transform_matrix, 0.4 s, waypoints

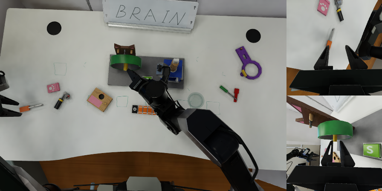R 423 62 88, 71 59 -38, -2 -52 -85, 23. L 284 466 68, -8 -60 -79, -71 -52 47, 54. Camera 195 14 951, 17 1 -99, 3 -100 0
right matrix: 0.706 -0.021 0.708 0.423 -0.611 -0.525 0.593 0.062 0.359 -0.851 -0.384 0.088; gripper: 0.023
left matrix: 0.695 -0.714 -0.083 0.284 -0.606 -0.519 -0.602 0.466 0.387 0.469 -0.794 0.068; gripper: 0.054

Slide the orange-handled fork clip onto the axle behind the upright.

right matrix: 0.706 -0.021 0.708 0.423 -0.610 -0.525 0.593 0.062 0.359 -0.851 -0.384 0.088
left matrix: 0.356 -0.932 0.071 0.289 -0.676 -0.309 -0.669 0.475 0.645 0.190 -0.740 0.056
